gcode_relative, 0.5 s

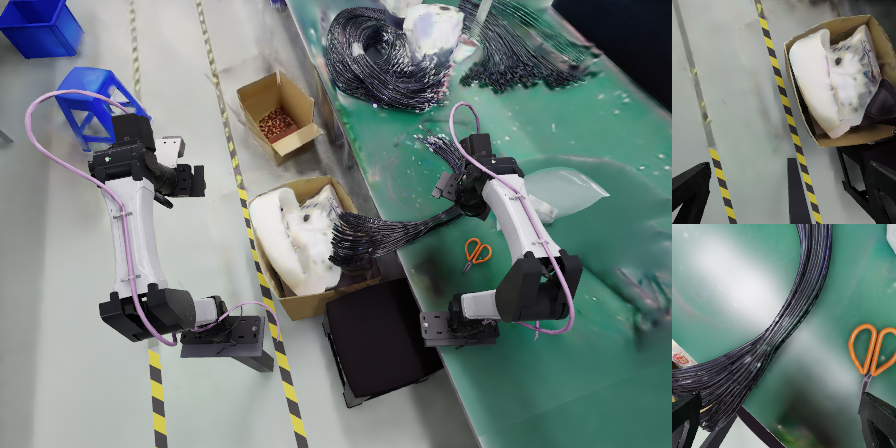R 285 -311 190, 30 -6 -95, -49 -87 -10, 90. L 269 358 308, 44 1 -90, 3 -100 0, 90. Camera -195 13 990, 47 -1 -88, -2 -100 0

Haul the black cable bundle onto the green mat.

T1 G91 G1 X6.0 Y14.8 Z-48.2 A2.4 B3.2 C-12.5 S89.6
